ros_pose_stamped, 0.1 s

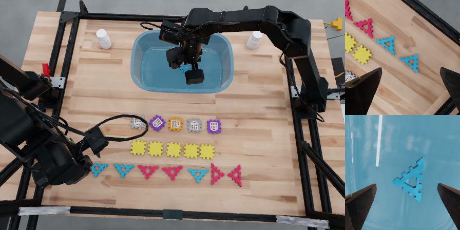R 128 -48 33, 1 -1 -100, 99 17 1, 79. L -247 247 148, -19 -16 -97, -61 79 -1, 79. Camera -308 5 778, 32 1 -95, 4 -100 1
right_pose: {position: {x: 0.1282, y: -0.0476, z: 0.0333}, orientation: {x: 0.644, y: 0.765, z: -0.001, w: 0.007}}
right_gripper: {position: 0.0793}
left_pose: {position: {x: -0.2472, y: 0.2474, z: 0.1475}, orientation: {x: 0.321, y: -0.939, z: 0.046, w: 0.117}}
left_gripper: {position: 0.0790}

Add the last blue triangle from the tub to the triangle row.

right_pose: {position: {x: 0.1281, y: -0.0474, z: 0.0333}, orientation: {x: 0.644, y: 0.765, z: -0.001, w: 0.006}}
right_gripper: {position: 0.0772}
left_pose: {position: {x: -0.2473, y: 0.2473, z: 0.1476}, orientation: {x: 0.322, y: -0.938, z: 0.046, w: 0.117}}
left_gripper: {position: 0.0798}
